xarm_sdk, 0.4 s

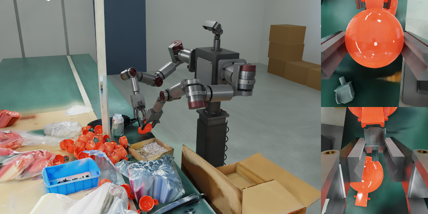R 429 -61 74, -6 42 -91, 99 14 0, 21. L 418 5 76, 9 -61 -79, -99 -14 0, 58. Camera 940 1676 854, -32 -88 -34, -94 34 0
right.set_servo_cartesian([429.4, -60.7, 74.3, 180.0, -24.9, 98.0])
right.set_gripper_position(214)
left.set_servo_cartesian([418.1, 4.6, 75.7, 180.0, -38.2, -82.0])
left.set_gripper_position(593)

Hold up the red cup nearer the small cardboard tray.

right.set_servo_cartesian([427.6, -59.2, 78.9, 180.1, -25.1, 97.8])
right.set_gripper_position(71)
left.set_servo_cartesian([418.0, 4.5, 75.6, 180.1, -38.2, -82.2])
left.set_gripper_position(427)
